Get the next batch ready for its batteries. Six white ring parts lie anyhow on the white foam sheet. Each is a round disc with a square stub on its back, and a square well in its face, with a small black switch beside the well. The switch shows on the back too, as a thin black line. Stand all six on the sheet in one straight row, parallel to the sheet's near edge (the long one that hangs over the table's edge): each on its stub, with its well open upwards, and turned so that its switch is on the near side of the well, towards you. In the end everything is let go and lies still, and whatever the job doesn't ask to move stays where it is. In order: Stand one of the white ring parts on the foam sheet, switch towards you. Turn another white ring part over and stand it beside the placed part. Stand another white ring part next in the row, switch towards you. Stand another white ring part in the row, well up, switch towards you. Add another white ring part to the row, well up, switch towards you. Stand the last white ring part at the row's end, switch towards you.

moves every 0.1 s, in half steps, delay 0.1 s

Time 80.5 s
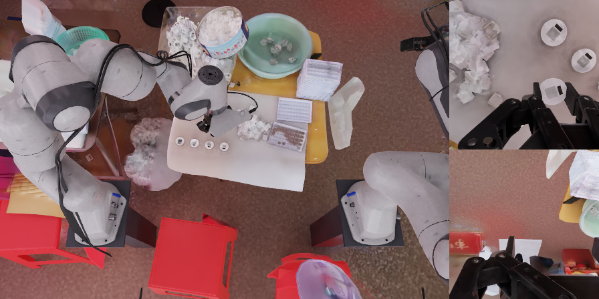C569 R635708405498587548400499498087e622664255 L490791379501600499417500445032e414647341

L571502455504462503490
L571502455504460503490
L564504460504462503490
L559512466506462503490
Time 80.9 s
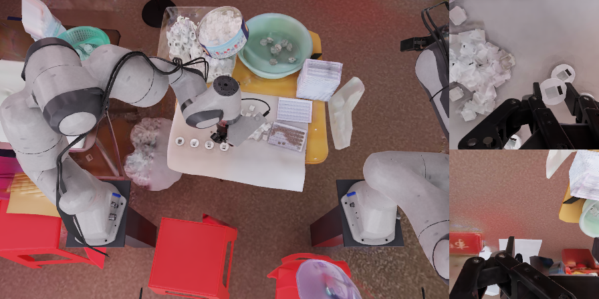C569 R635708405498587548400499498087e622664255 L501791370501600498429499430032e418649340

L550518474506460503490
L541520483506464503490
L529526494506470503490
L518528502506478503490
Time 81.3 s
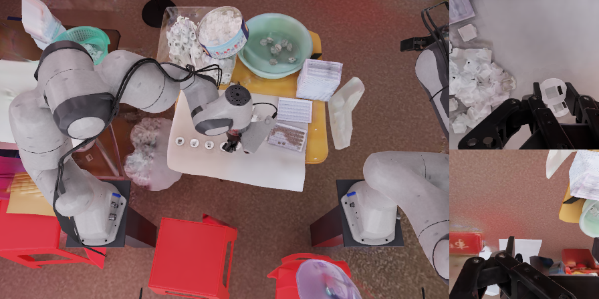C569 R635708405498587548400499498087e622664255 L508794364500600497445498417032e423651340

L511528508506482501490
L509524509506486501490
L511518510506490499490
L513516510508494499490
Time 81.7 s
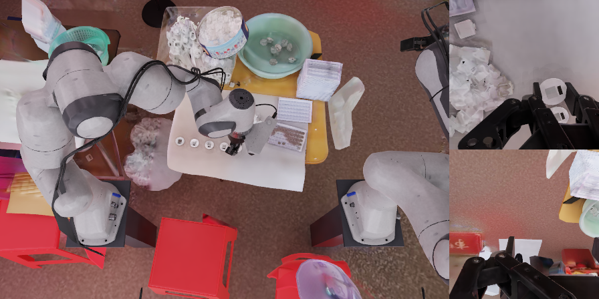C569 R635708405498587548400499498087e622664255 L508797363499600497451496413033e426653341

L513518510508496497490
L511518510508498497490
L511516510506498497490
L511510510506498497490
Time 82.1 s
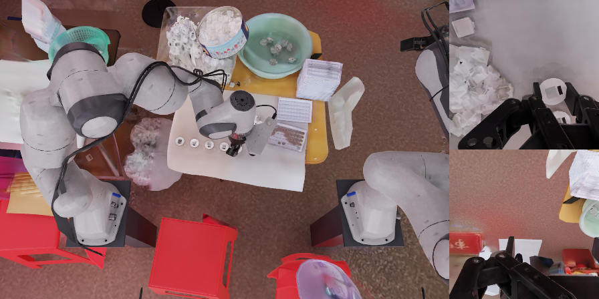C569 R635708405498587548400499498087e622664255 L508800363498600497452496412033e428654342

L511504510506498497490
L511500510509500495490
L511500510509500495490
L511500508508500497490
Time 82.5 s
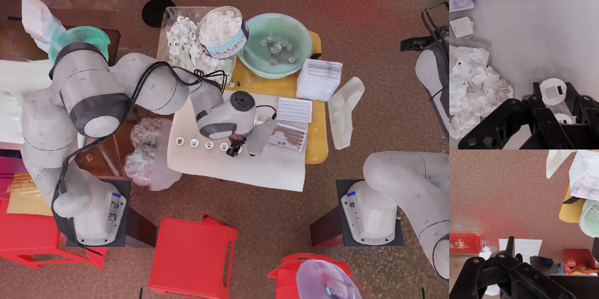C569 R635708405498587548400499498087e622664255 L509801364498600497452497412033e428655342

L509500507506498497490
L509500507506498497490
L509500509506500497490
L509500509506500497490
L509500507506500497490
L509500509506500497490
L509500509506500497490
L509500509506500497490
L509500509506500497490
L509500509506500497490
L507500507506498497490
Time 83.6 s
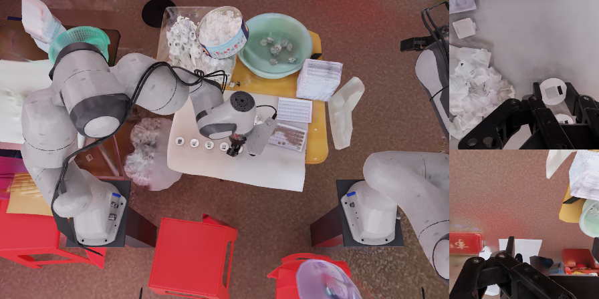C569 R635708405498587548400499498087e622664255 L509801364499600498452497412033e428655342

L506500503
hold
hold
hold
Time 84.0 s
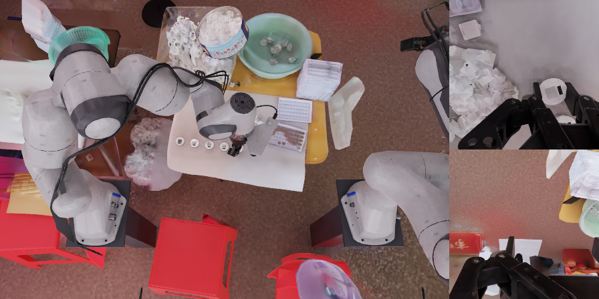C569 R635708405498587548400499498087e622664255 L510801365500600500453500412033e429655342

hold
hold
hold
hold
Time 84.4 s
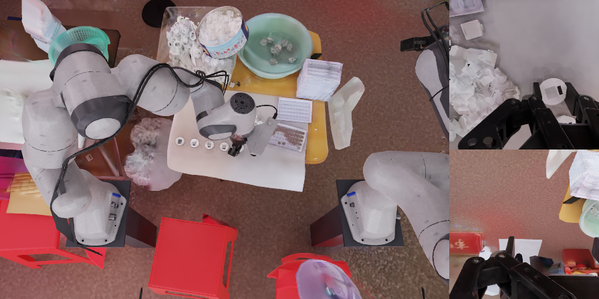C569 R635708405498587548400499498087e622664255 L510801365500600500453500412033e429655342

L494504497
L492510497
L492510497
L494510497
L496506497500500500514
L498502500500500500511
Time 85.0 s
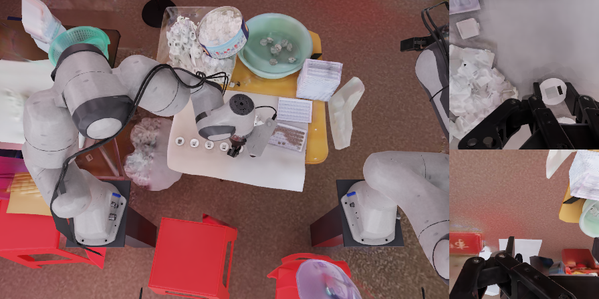C569 R635708405498587548400499498087e622664255 L509802365500600500453500412033e429655342

L498502500500500500511
L496502499500500500505
hold
hold
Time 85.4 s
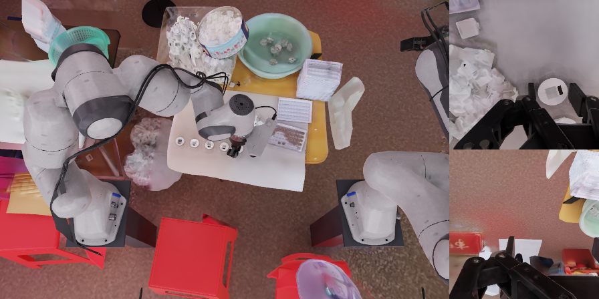C569 R635708405498587548400499498087e622664255 L509802365500600500453500412044e429655342

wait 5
L500486500
L500476500
L500456502
L497436504500496500500
L481432524498488502500
L464434542497482504500
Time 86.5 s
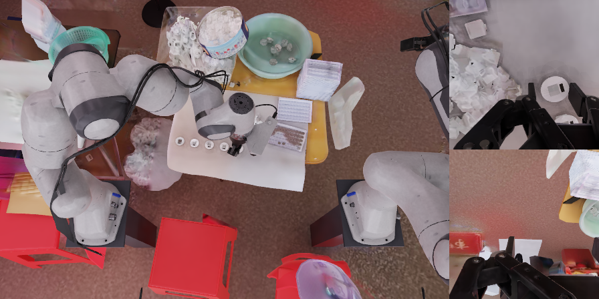C569 R635708405498587548400499498087e622664255 L510799366501600501454502411044e428654341

L449450562496478503514
L440468573496478503514
L438480574496480503511
L440486575494482503500
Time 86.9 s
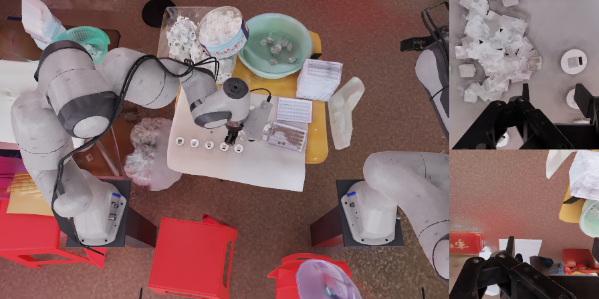C569 R635708405498587548400499498087e622664255 L505793376501600502464503407057e423651341

L442488573494484501500
L444486573494484501500
L446488573494484501500
L448492572494482501500
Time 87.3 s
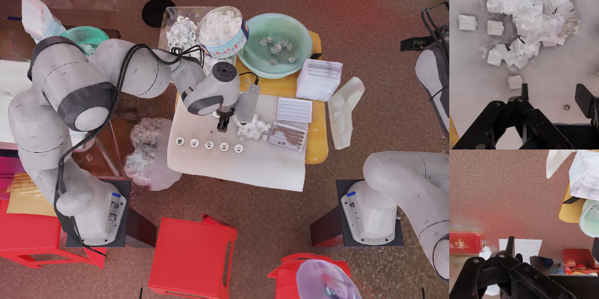C569 R635708405498587548400499498087e622664255 L497793389501600502474503403058e420651344

L458494561494486499500
L468504546494484499500
L479514536494484499500
L491514521494488499500
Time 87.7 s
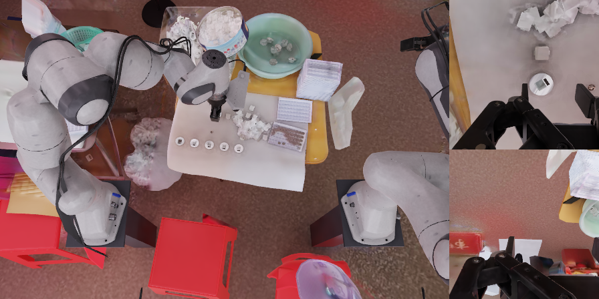C569 R635708405498587548400499498087e622664255 L490793399500600502483502401058e418651346

L501526510494490497500
L510530503494492497500
L512532502494494497500
L510530503494496497500
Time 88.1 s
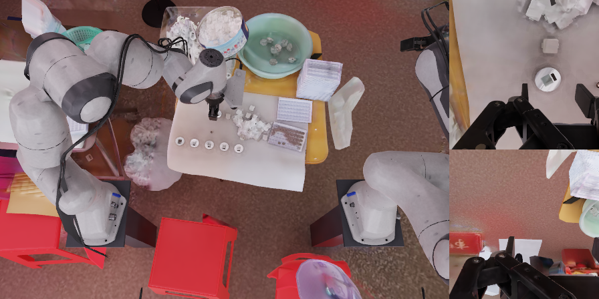C569 R635708405498587548400499498087e622664255 L488796400500600502487502401058e419652348

L512526504496496497500
L511524506
L511522506
L511520506
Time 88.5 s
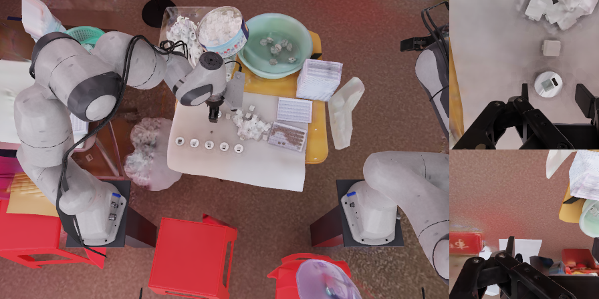C569 R635708405498587548400499498087e622664255 L488799400500600501488501401058e421654349

L511520506
L511514506
L511510506
L511506506
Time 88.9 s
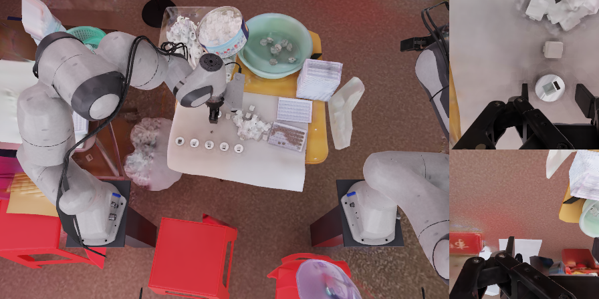C569 R635708405498587548400499498087e622664255 L488802400500600501489501401058e422655351

L510504503
L508502503
L506502501
L504502499
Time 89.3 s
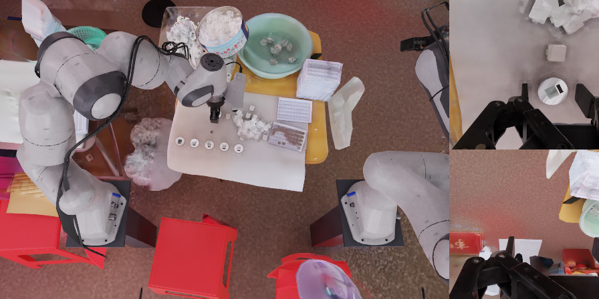C569 R635708405498587548400499498087e622664255 L489802401501600501489501401058e422655351

hold
hold
hold
L502500498496500499460
L502500498498500500460
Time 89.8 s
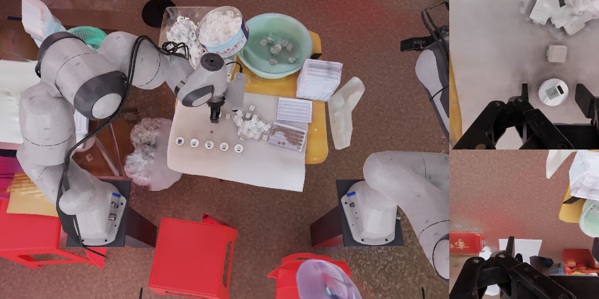C569 R635708405498587548400499498087e622664255 L489802401501600501489501401054e422656351

L500500498498502500460
L500500498498502500460
L500500498498502500466
L500500498498502500468
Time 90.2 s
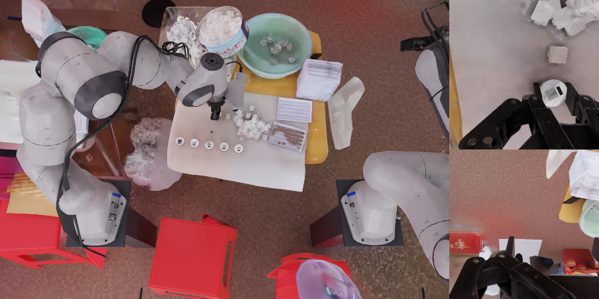C569 R635708405498587548400499498087e622664255 L489802401501600501490501401032e422656351

L500500498498502502468
L500500498498502502468
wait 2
L499500496
L499500496
L499488496
L499476496
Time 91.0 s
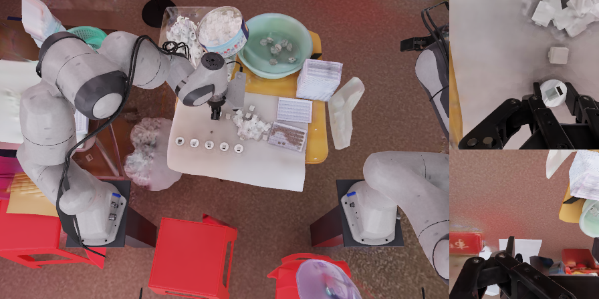C569 R635708405498587548400499498087e622664255 L490802401501600500490500401032e422656351

L501454494498504500490
L501434492500506498490
L513428476500514498490
L523428461500522498490
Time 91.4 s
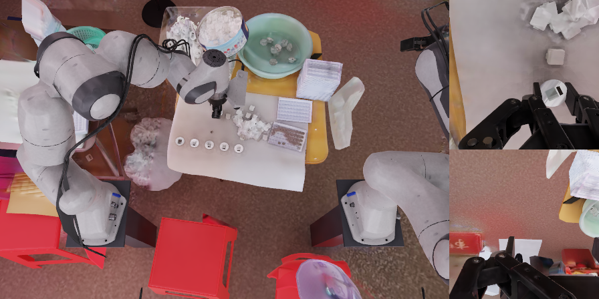C569 R635708405498587548400499498087e622664255 L491799401501600499488499401032e422655350

L536448440500524500490
L546468429500526500490
L541484435502522500490
L545490435502522500490
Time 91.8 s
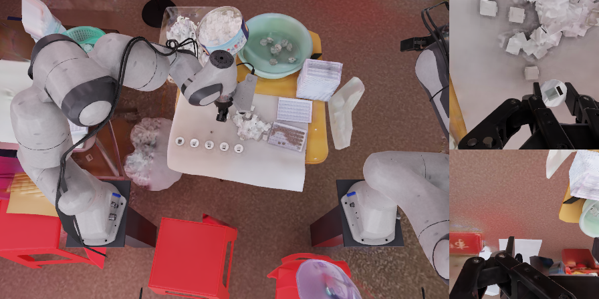C569 R635708405498587548400499498087e622664255 L498792393501600499476499403032e420652346

L547492438502522500490
L543494447502522500490
L548496446504522501490
L552500446504524501490
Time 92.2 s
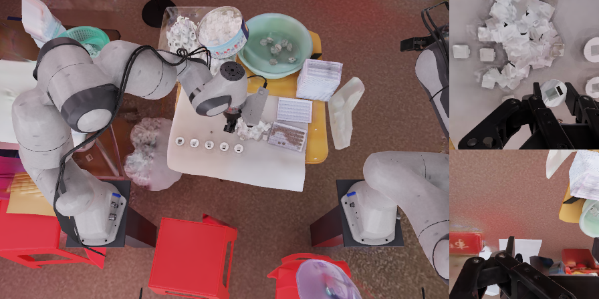C569 R635708405498587548400499498087e622664255 L507791381502600498465498406032e423652343

L549502450504522501490
L554502447504524503490
L556502445504524503490
L551502452504522501490
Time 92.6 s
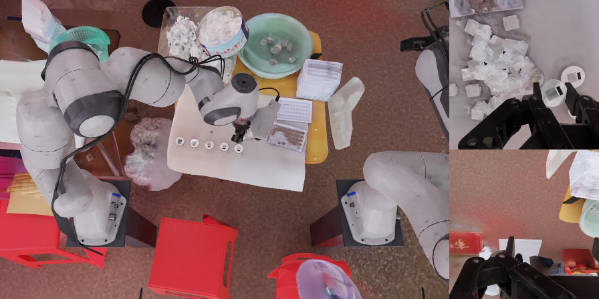C569 R635708405498587548400499498087e622664255 L514791372502600498456499410032e426653342

L546510460504524501490
L538516469504524501490
L531520478504522501490
L522526489504518501490
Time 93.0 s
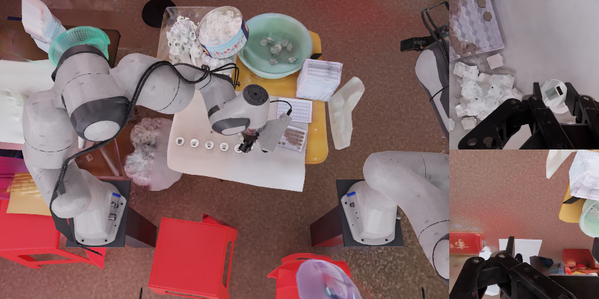C569 R635708405498587548400499498087e622664255 L521793364502600497447499415032e430655341

L512528498504514501490
L507526505504512501490
L507524507504510499490
L509518509504508497490
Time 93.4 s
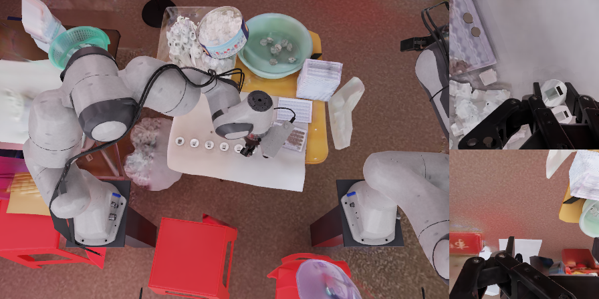C569 R635708405498587548400499498087e622664255 L522797361500600497441497419032e433658342

L509516509504506497490
L509516509504506497490
L509518511505504495490
L509514511505504495490
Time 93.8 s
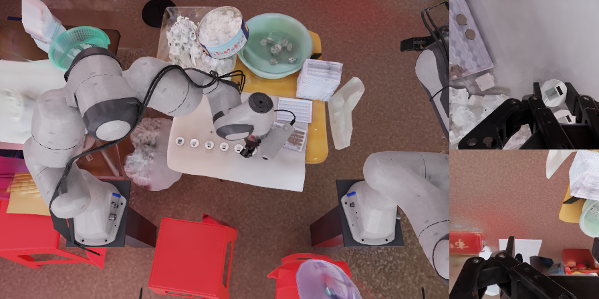C569 R635708405498587548400499498087e622664255 L522799361499600497440497420032e434659343

L509508511505504495490
L506504513504504497490
L506500513504504497490
L506500513504504497490
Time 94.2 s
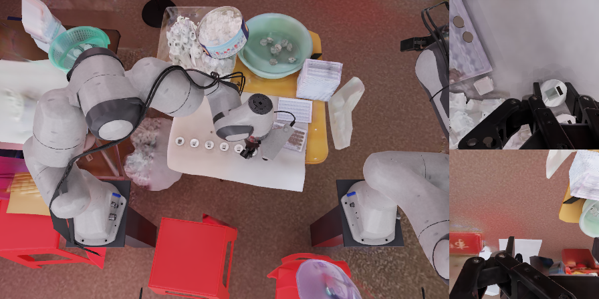C569 R635708405498587548400499498087e622664255 L522801361500600496440497420032e435660343

L506500513504502497490
L504500513504502497490
L504500513504502497490
L504500513504502497490
L504500513504502497490
L504500513504502497490
L503500510504502497490
L501500508
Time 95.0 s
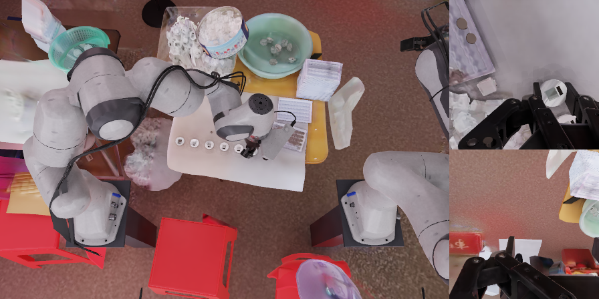C569 R635708405498587548400499498087e622664255 L523801362501600497439498421032e435660343

L499500504
hold
hold
hold
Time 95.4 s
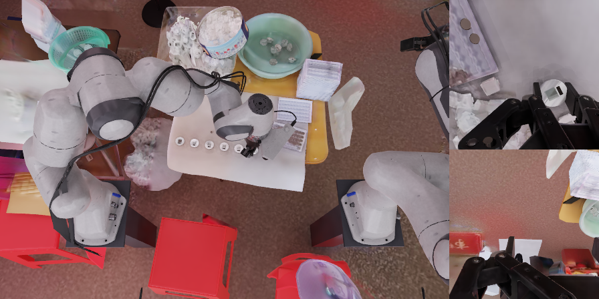C569 R635708405498587548400499498087e622664255 L523801362501600498438499421032e435660343

hold
hold
hold
hold
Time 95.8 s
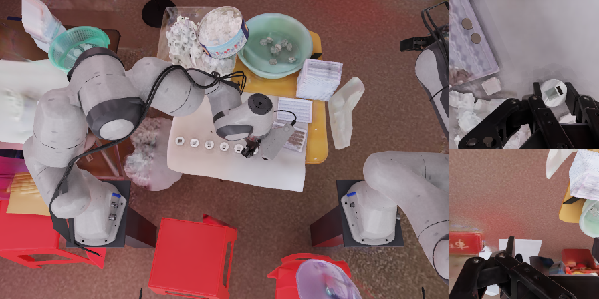C569 R635708405498587548400499498087e622664255 L524801363501600498439500421032e435660343

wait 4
L500502500
L502506498
L502508498
L502510498
L502510498500500500514
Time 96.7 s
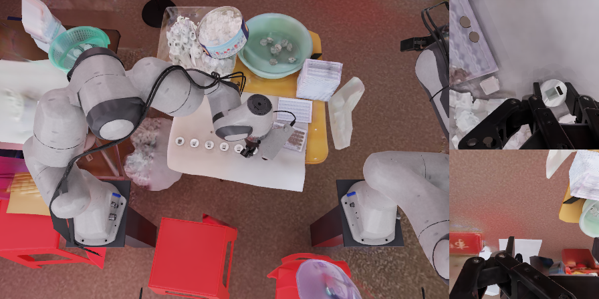C569 R635708405498587548400499498087e622664255 L523801362501600499439500421032e435661343

L502508500500500500511
L502506500500500500511
L502504500500500500505
L502504500
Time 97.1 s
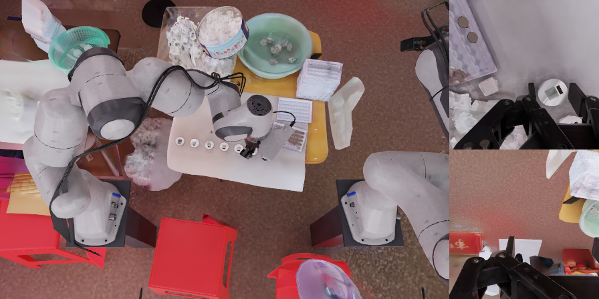C569 R635708405498587548400499498087e622664255 L523802362502600498439500421044e435661344

L502504500
L502504500
hold
hold
hold
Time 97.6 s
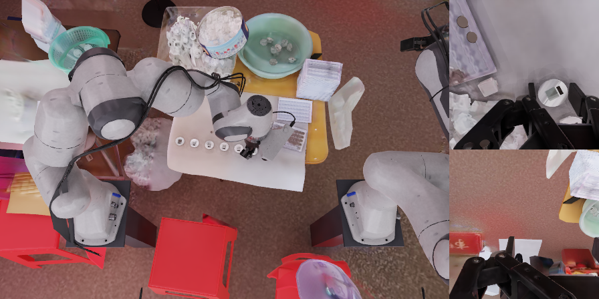C569 R635708405498587548400499498087e622664255 L523802362502600498439500421044e435661344

hold
L504488501
L504476501
L502454500
L496434499
L478410499
